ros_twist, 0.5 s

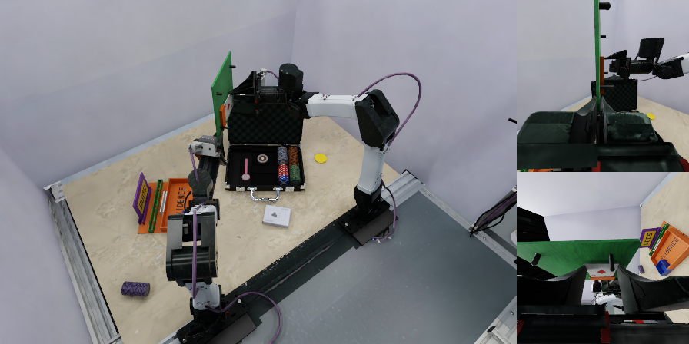R 445 -64 335, 58 81 0, -8 5 -100, 62. L 366 39 303, 65 -66 39, -71 -70 1, 5. Camera -248 336 980, 50 -36 -78, -58 -82 1

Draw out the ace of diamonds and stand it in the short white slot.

right_twist: {linear: {x: 0.005, y: -0.003, z: 0.001}, angular: {x: -0.12, y: -0.12, z: -0.01}}
right_gripper: {position: 0.045}
left_twist: {linear: {x: 0.001, y: 0.002, z: -0.001}, angular: {x: -0.01, y: 0.00, z: 0.00}}
left_gripper: {position: 0.000}
